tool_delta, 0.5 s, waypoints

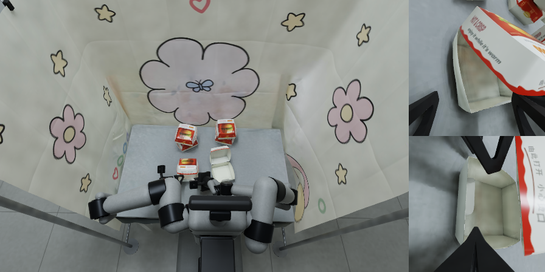R -44 1271 461, -65 63 42, -2 -56 83, 0. L -152 1270 467, 55 55 63, 78 -61 -13, 83. Camera 1326, 0 86 51, 100 0 0

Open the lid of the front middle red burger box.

R497497508500500500500 L499501500500500500501
